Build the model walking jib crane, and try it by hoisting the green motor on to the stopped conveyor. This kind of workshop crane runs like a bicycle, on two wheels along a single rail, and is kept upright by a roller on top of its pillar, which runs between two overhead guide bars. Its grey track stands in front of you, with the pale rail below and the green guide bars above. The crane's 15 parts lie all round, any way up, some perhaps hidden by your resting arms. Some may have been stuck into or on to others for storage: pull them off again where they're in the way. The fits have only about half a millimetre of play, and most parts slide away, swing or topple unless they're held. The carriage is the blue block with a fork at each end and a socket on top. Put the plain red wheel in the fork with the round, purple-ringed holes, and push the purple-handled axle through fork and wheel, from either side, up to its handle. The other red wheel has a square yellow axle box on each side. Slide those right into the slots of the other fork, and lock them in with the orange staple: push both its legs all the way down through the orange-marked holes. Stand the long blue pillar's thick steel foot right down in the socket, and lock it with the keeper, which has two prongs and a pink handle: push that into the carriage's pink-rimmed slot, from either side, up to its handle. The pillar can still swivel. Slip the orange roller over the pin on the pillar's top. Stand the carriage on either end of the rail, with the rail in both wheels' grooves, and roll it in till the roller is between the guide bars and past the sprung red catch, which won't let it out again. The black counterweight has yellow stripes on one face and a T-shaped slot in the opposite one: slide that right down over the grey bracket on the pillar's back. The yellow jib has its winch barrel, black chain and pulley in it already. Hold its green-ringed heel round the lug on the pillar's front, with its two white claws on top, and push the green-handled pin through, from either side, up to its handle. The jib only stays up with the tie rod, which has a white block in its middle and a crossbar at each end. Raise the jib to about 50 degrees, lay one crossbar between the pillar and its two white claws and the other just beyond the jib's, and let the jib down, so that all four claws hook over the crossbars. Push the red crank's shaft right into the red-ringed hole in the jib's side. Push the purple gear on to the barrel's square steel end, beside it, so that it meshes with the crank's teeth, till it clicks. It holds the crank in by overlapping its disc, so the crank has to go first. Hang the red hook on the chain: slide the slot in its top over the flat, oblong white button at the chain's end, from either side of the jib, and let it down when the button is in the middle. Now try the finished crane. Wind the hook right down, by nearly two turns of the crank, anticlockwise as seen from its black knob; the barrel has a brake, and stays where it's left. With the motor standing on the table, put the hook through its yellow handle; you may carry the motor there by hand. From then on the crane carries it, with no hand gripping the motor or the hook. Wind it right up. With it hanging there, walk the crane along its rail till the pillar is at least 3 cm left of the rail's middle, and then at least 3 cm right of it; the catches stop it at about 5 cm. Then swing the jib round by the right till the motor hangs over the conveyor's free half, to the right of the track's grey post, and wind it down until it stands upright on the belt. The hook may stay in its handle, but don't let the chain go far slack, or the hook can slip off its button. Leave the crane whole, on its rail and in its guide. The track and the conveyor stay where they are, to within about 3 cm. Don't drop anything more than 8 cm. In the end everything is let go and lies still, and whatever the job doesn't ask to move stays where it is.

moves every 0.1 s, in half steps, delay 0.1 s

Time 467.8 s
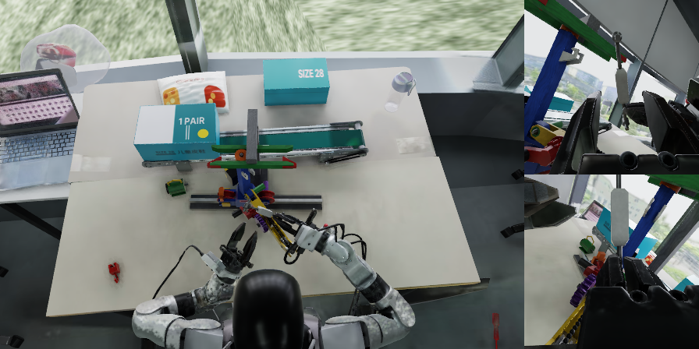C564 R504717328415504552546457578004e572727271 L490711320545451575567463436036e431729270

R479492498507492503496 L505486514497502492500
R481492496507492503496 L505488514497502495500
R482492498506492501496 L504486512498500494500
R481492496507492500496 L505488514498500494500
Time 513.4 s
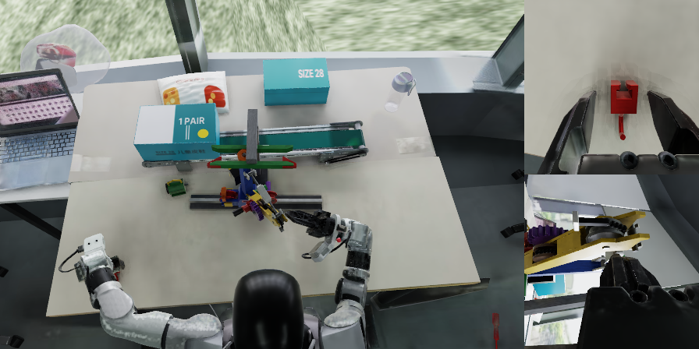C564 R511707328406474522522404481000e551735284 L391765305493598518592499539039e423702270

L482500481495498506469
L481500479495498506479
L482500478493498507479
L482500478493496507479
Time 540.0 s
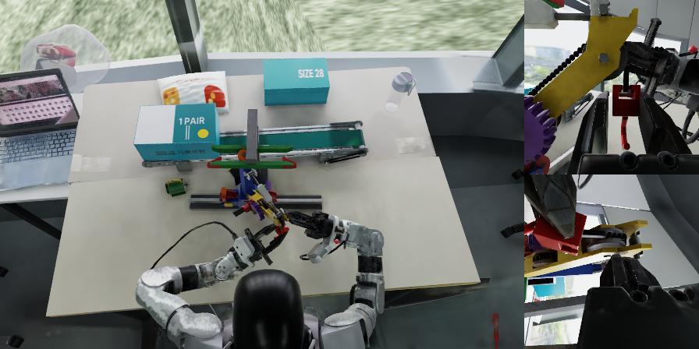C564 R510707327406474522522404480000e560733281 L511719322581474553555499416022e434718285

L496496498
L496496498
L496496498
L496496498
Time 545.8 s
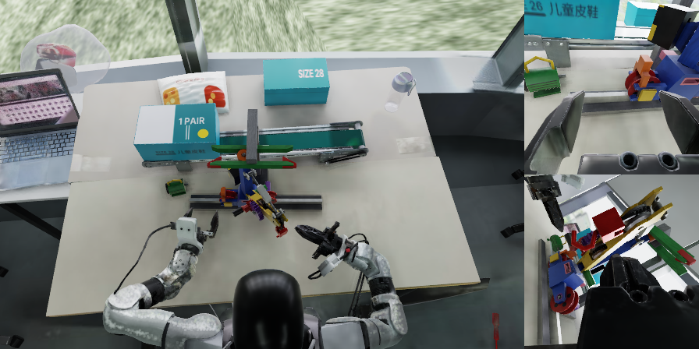C564 R517722324410477537535411528000e569732267 L455743343519527594598488484068e423705271

R504534492486500505500 L447518529486476507500
R505540494483500504500 L444520529483474507500
R504548492481500504500 L436522534481470508500
R504542492483500504500 L447516529486476507500e503512508
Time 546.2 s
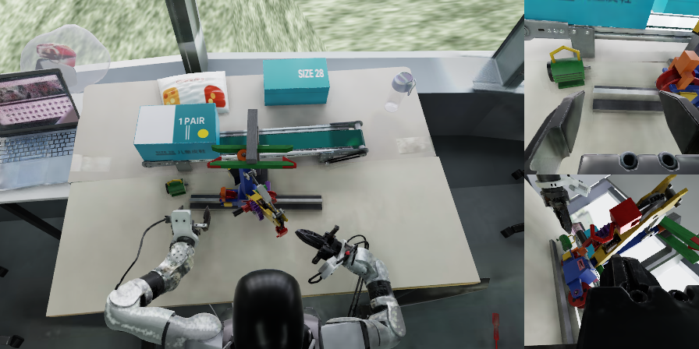C564 R518729322411478539537415537000e568733266 L447747348504538593600491499068e424705273

R504536492486500505500 L446518528487476506500e505516507
R505536494488500504500 L448510531490476507500
R503538493487502502500 L447504536490476507500
R501532494488500501500 L455504526492482506500
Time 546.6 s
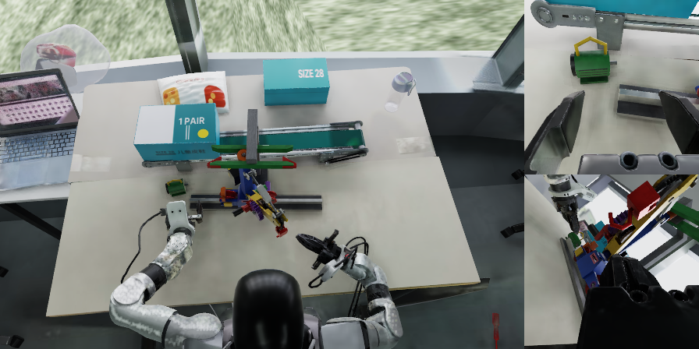C564 R519735322412479542540419544000e567734265 L439752352490546588599496513068e425707276

R500526493491500501500 L465506524495488503500
R501520494493500500500 L474504523498490501500
R501516494 L477502523499492503500
R501516494494498499500 L478498520501494502500
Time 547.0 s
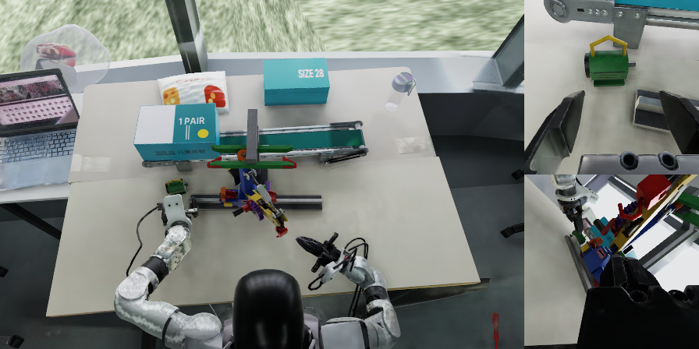C564 R519739321412480543541422547000e566735265 L435755355484550585598498520068e427709279

R501516494 L481498518501494502500e504516502
R499514496 L483498517e504518502
R501510497497500502500 L482494520501494502500
R499510498 L482488523502494503500
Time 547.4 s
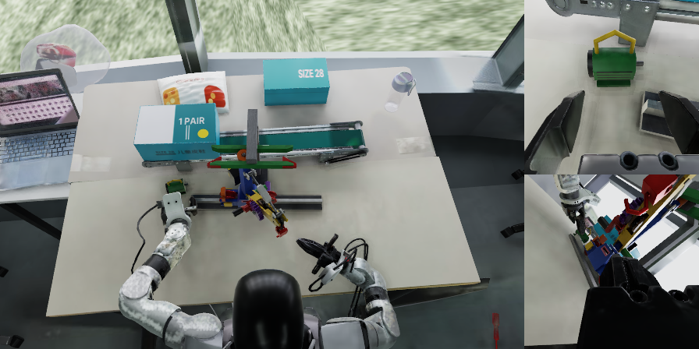C564 R519741321412481543541423549000e565735265 L433757357482551584597499522068e428711280

R499508498 L486490515
R498506497 L490488510
R497504495 L492486506
R498504497 L492486506
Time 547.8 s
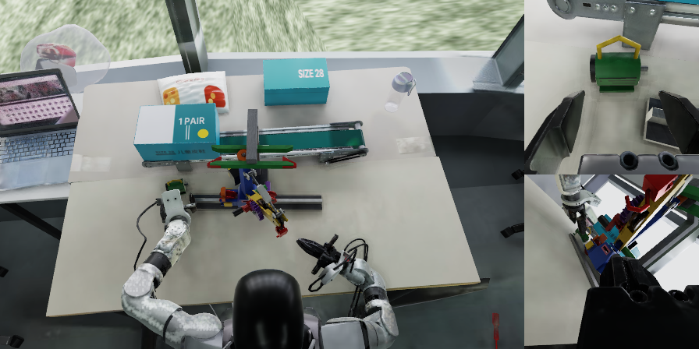C564 R520742321412480544542424549000e565736265 L432758359480552583597500524068e429712281

R498504497 L492486506
R498504497 L490486507
R498504497 L490486507
R498504497 L492486506
R498504497 L492486506
R498504497 L492486506
R498504497 L492486506
R499504498 L490486507
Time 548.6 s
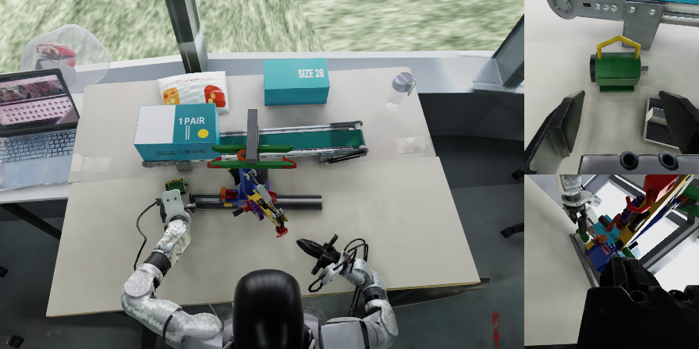C564 R519742321412480543542424549000e565736265 L432758359480552583597500524068e429712281

R499502498 L492490506
L493490505
L493490505
L495490503
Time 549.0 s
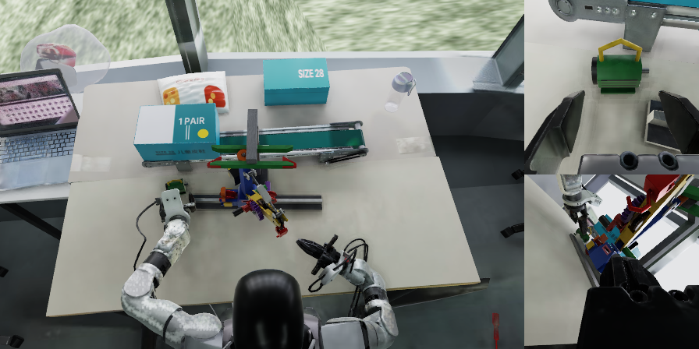C564 R519742320412480543541424549000e565736265 L431757359480551583597500524068e429712281

L495490503
L495490503
L493490505
L493490505
L495494503
L497494502
L497494502
L497494502
L497494502
L487500514
L480506524
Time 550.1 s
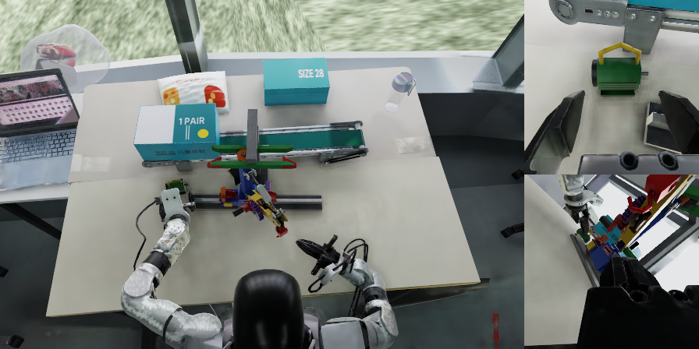C564 R519742320412481543541424550000e565736265 L431757360480551584597499524068e429712281

L479506522
L485510520
L491510518
L493510517e515522511
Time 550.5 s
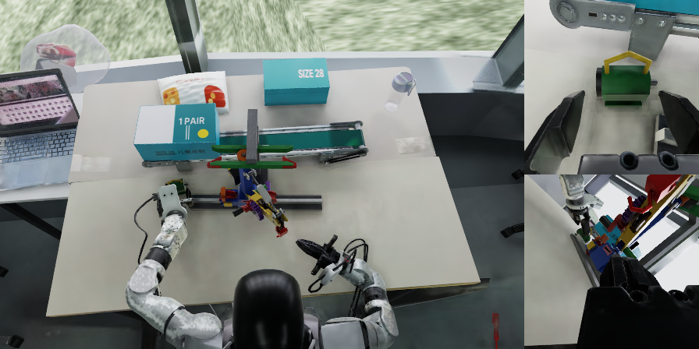C564 R519742320412481543541424550000e565736265 L429758364480550584597499524068e431714283

L490510514e513522508
L491504511
L492500510
L495504506
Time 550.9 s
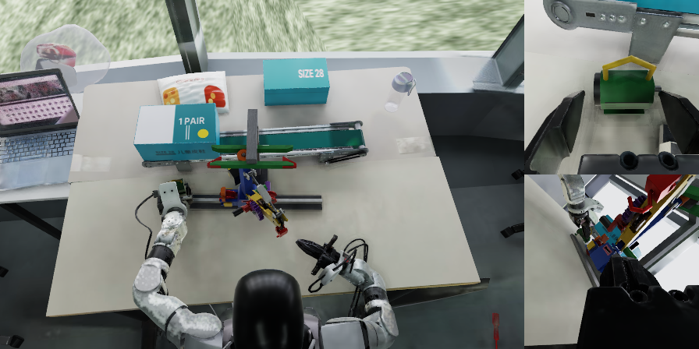C564 R519742320412481543541424550000e565736265 L428759366479550584597499525068e433717285

L499502506500498500460
L498500504501498502460
L501500502500500500460
L501498502500500500460
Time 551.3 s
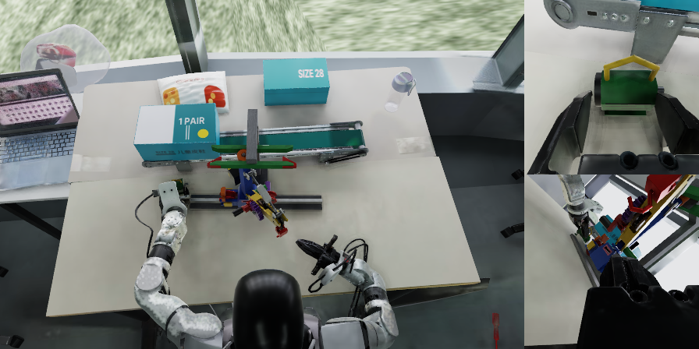C564 R519742320412481543541424550000e565736265 L428760366479551584597499525054e434717285

L501498502500500500460
L501494502
L501486502
L498488501
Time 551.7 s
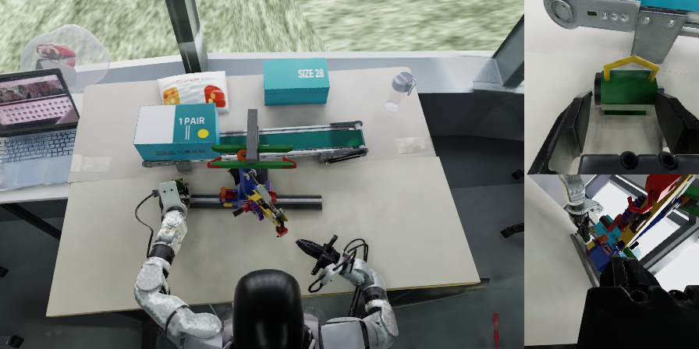C564 R519742320412481543541424550000e565736265 L428760366479551583597500525054e434717285

L499490503
L499492503
L499492503
L499492503
L498492504
L498492504
L498492504
L498492504
L498492504
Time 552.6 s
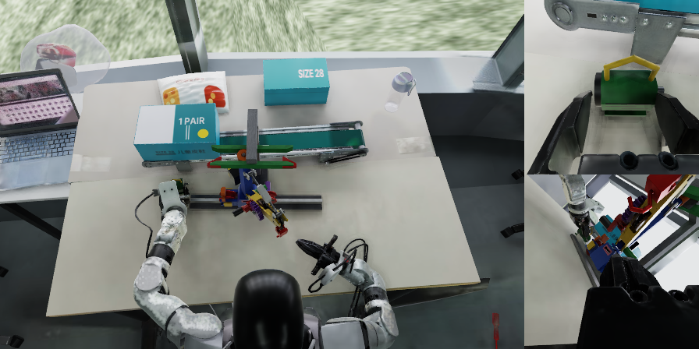C564 R519742320412481543541424550000e565736265 L428759367479551583597500525054e433716285

L498494501
L498496501
L498496501
L498496501
L498496501
L498496501
L498496501
L498496501
L498496501
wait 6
L508476487500506500490
L517452476500510500490
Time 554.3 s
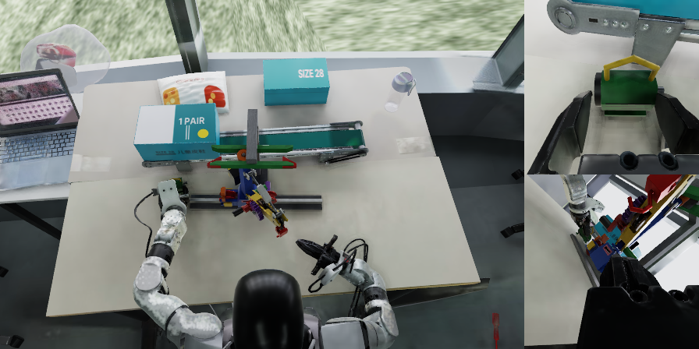C564 R519742320412481543541424550000e565736265 L427757366479550584597500525054e432714284

L538456457500520500490
L559474445499528498490
L565482436499532498490
L548488460501522497490
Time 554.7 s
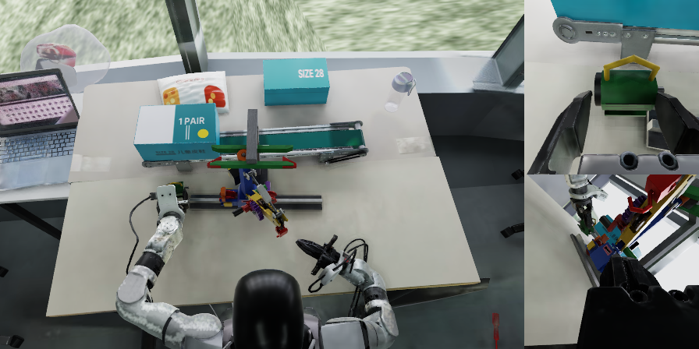C564 R519742320412481543541424550000e565736265 L432750357488550586599501513054e426709277

L550490460499524496490
L551490450499526498490
L553488436498530501490e485478454
L563490437500534500490e488478458
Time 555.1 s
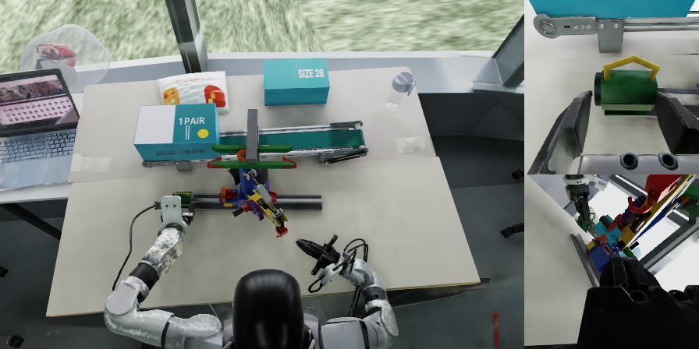C564 R519742320412481543541424550000e565736265 L438748350499551586600501501054e423704271

L568486441502536499490
L562480452503534498490
L561490448501534497490
L563496444499536498490
